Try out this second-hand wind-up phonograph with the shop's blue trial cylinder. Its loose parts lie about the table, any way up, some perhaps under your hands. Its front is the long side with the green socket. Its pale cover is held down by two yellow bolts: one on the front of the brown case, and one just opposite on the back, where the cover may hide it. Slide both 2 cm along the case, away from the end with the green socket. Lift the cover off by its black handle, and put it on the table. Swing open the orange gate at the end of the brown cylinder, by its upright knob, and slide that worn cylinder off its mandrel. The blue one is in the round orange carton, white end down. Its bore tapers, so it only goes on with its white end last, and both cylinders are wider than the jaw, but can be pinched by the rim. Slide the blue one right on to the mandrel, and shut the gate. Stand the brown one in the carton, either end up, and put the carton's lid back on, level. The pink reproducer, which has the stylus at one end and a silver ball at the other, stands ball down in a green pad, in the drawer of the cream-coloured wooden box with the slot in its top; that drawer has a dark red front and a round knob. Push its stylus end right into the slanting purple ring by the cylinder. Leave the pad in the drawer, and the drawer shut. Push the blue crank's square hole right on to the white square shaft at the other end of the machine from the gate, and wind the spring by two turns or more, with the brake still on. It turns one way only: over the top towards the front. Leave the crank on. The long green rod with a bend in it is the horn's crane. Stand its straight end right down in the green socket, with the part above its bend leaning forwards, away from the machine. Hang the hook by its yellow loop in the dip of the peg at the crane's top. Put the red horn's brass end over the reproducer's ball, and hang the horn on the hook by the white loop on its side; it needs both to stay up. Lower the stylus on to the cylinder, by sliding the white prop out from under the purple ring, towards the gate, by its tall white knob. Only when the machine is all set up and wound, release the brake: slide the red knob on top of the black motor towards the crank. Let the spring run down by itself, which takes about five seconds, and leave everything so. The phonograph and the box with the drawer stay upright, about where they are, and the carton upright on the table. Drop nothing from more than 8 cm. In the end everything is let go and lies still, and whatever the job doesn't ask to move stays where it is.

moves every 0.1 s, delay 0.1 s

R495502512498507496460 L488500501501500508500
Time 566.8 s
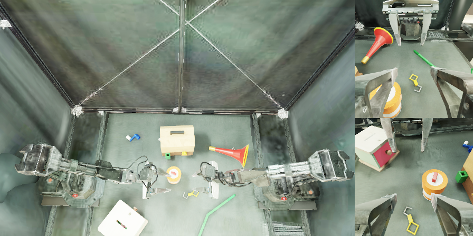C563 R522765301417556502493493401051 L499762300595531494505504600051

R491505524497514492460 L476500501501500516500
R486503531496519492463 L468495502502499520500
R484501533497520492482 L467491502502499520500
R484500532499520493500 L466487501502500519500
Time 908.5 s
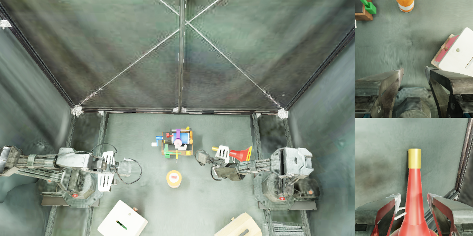C563 R567796345527575560488565425040 L445751304530595500500500600032

hold
hold
hold
hold
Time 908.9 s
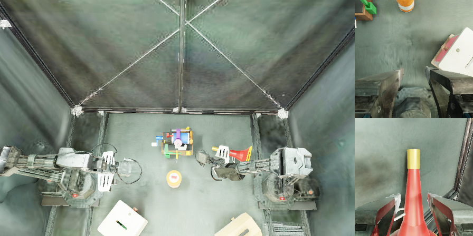C563 R567797345527575561489565425040 L445751304530595500500500600032

R501502502
R502503504500501500500
R503503504
R502503504
R501502502
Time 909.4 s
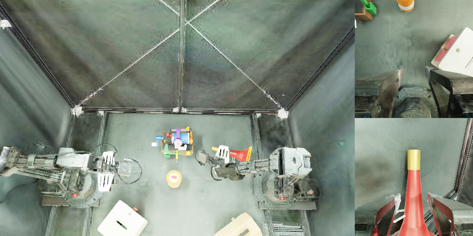C563 R568797346527575561489565425040 L445751304530595500500500600032

R499501500
hold
hold
hold
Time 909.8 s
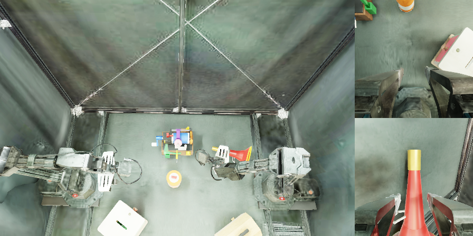C563 R568798346527574561489565425040 L445751304530595500500500600032

hold
R501500502
R501501504
R502504505
R503506507
R504507507
R504505505
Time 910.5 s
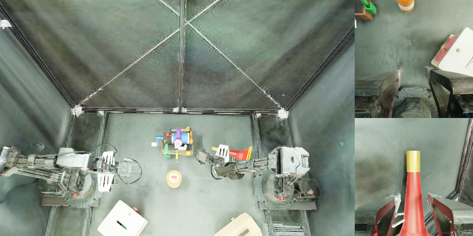C563 R568799348527575561488565425040 L445751304530595500500500600032

R503505504
R503506504
R503507505
R503506504
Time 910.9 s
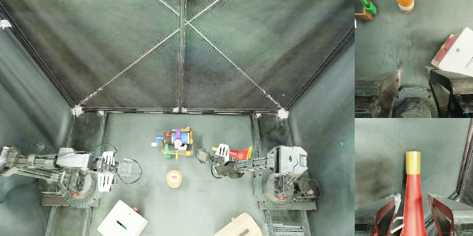C563 R568801349527575561488565425040 L445751304530595500500500600032

R502504502
R502502501
R502501501
R502500501
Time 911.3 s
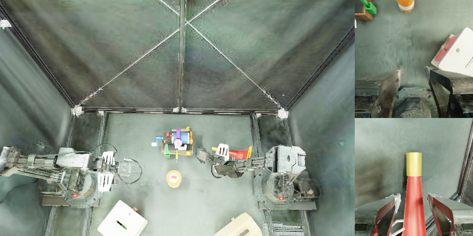C563 R569802350527575561488565425040 L445751304530595500500500600032

R502500500
hold
hold
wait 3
R500500500500499500460
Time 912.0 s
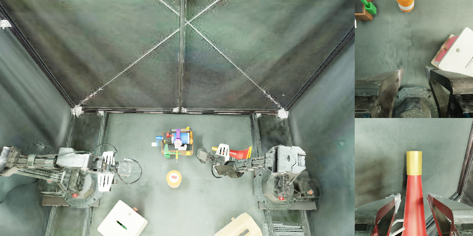C563 R569802350527575561488565425040 L445751304530595500500500600032

R500500501500499500460
R499500500500500501473
R500500500500500501473
R500500500500500500473
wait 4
R500487499
R500475500
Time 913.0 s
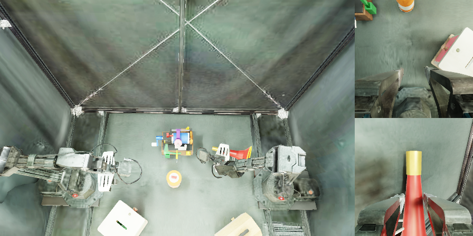C563 R570802350527574561489565425028 L445751304530595500500500600032

R497467500499501504490
R494466500498503507490
R490471498496505513490
R486475496494507517490
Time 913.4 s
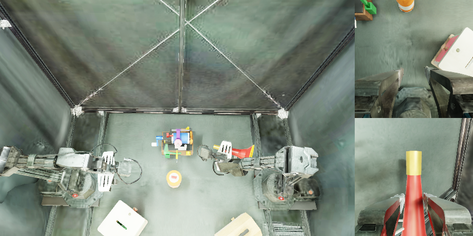C563 R570792349524578558482562424028 L445751304530595500500500600032

R481478494493507520490
R478479492494507521490
R475480491494506522490
R472481490494506522490
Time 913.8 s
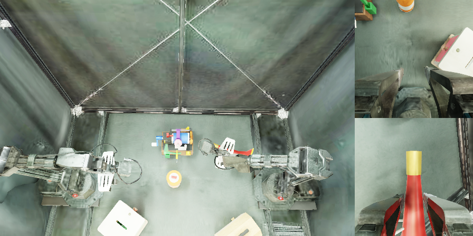C563 R565787346513586550464551422028 L445751304530595500500500600032

R470482490494506523490
R469482489494506523490
R469483488494506523490
R467483488494506523490
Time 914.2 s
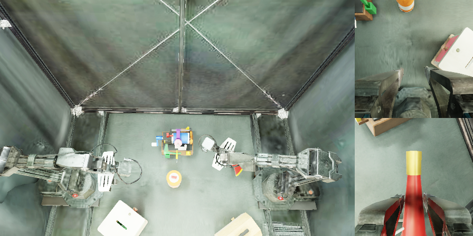C563 R557782342494590542446533422028 L445751304530595500500500600032

R468484488493506522490
R468484488493506522490
R468485488493506522490
R467486489493506522490
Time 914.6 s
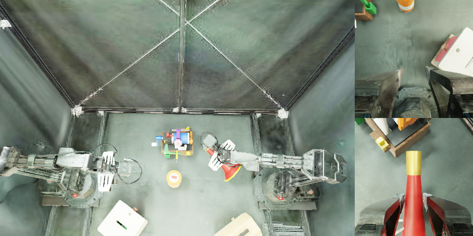C563 R548779337475590536433511426028 L445751304530595500500500600032

R470488489492505521490
R472490489492505520490
R473490489491506521490
R474491490491507520490
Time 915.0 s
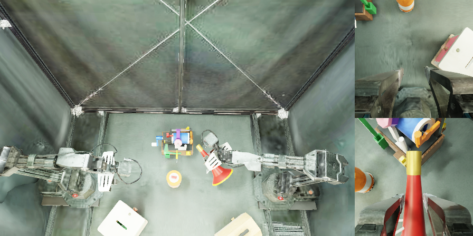C563 R539776333456585530428486432028 L445751304530595500500500600032

R474491491491507520490
R475491491491506520490
R476493491490506520490
R477494491490506519490
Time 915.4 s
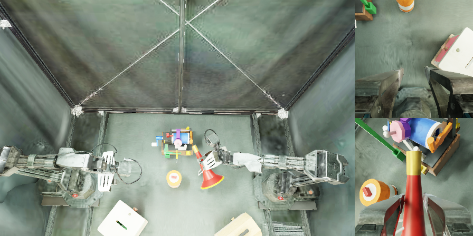C563 R531774330440576525427461444028 L445751304530595500500500600032

R477494493489506519490
R479496493489505518490
R480495494489506518490
R481496495489506518490
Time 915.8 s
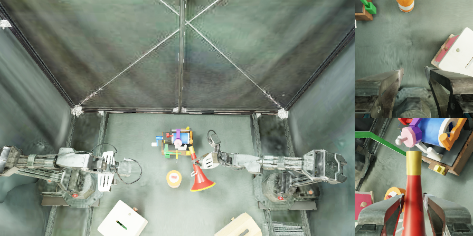C563 R524772328426564521434438457028 L445751304530595500500500600032

R481495495488506518490
R482494495488505518490
R483494494489504517490
R483494495489504517490
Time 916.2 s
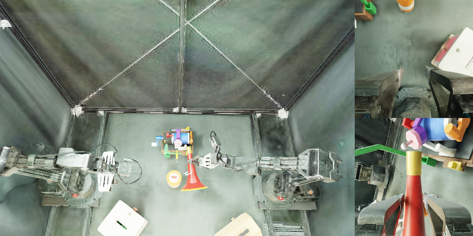C563 R518770326414548520449417478028 L445751304530595500501500600032

R483493495488504517490
R484492494488504517490
R484490494488504517490
R484489494488504517490
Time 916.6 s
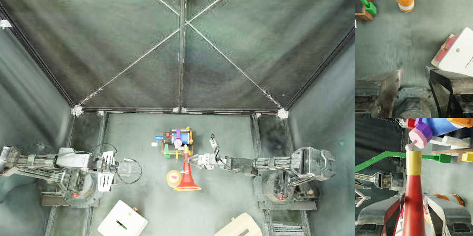C563 R514768326408535519463407494028 L445751304530595500501500600032

R484490495487504517490
R484490495487503517490
R483489497487503517490
R482487497487503517490
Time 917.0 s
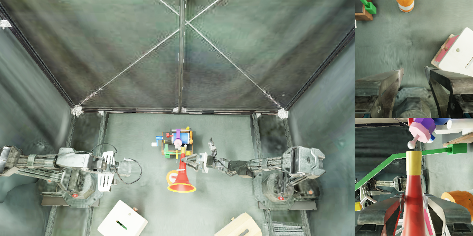C563 R510766325404520520482403514028 L445751304530595500501500600032

R483486499490503515490
R486488499493502512490
R487489500495502510490
R488490500495502509490
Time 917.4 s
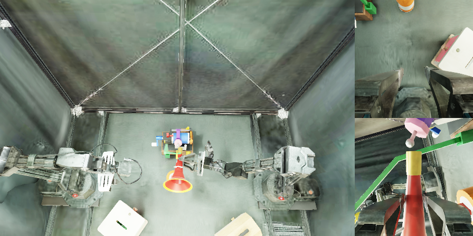C563 R506763326403509523498404528028 L445751304530595500501500600032

R489490498497501508490
R492491497500500505490
R494493497501499503490
R495494497
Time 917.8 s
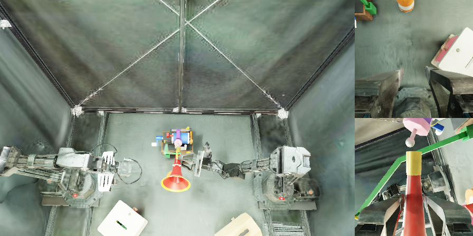C563 R504762326403505525504406533028 L445751304530595500501500600032

R495494498
R495494498
R496495497
R498498497
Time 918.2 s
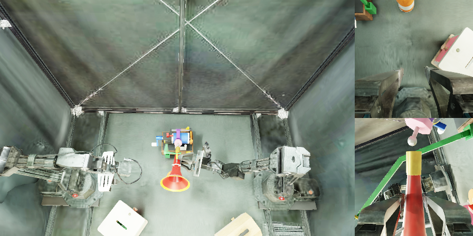C563 R503761326403503524505406533028 L445751304530595500501500600032

R499499498
hold
hold
R501500503
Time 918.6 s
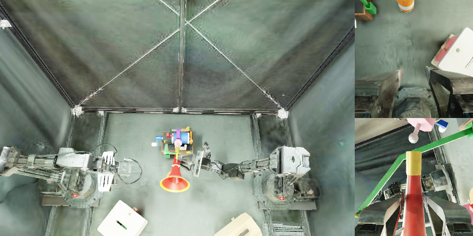C563 R503761326403503524505405532028 L445751304530595500501500600032

R501501506500501501490
R502501509
R503501509
R503501509
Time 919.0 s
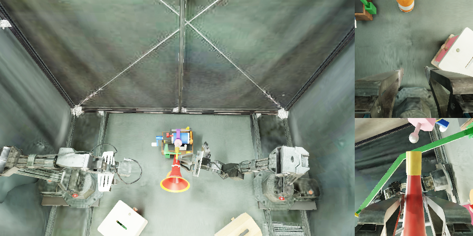C563 R503761326403502524506405531028 L445751304530595500501500600032

R502502504498501500490
R501502501
R501502501
R501502501
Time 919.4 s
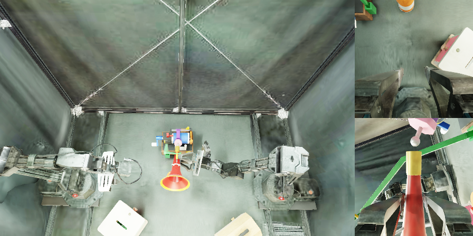C563 R503761327403501524507405531028 L445751304530595500501500600032

R501502501
R501502500
R501501503
R502501506
R501500509
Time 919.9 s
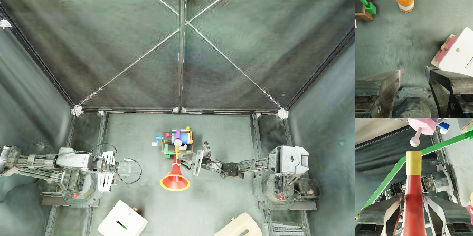C563 R503761327403501524507405532028 L445751304530595500501500600032

R501501512498501500490
R500500512
R500501511
R500501509500501501490
